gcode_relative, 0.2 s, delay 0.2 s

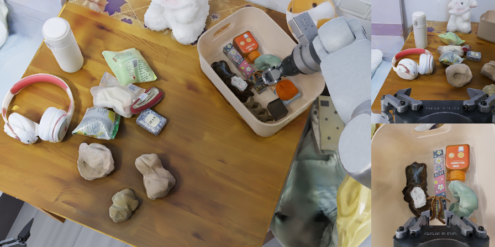R 684 -182 60, 14 38 -91, 58 -78 -24, 26. L 302 347 188, 79 -20 -58, -24 -97 0, 102. Camera 148 -17 1156, 35 2 -94, 5 -100 0

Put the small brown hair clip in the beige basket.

T1 G91 G1 X0.0 Y0.0 Z0.0 A0.0 B0.0 C0.0 S42.0
T2 G91 G1 X0.0 Y0.0 Z0.0 A0.0 B0.0 C0.0 S101.8
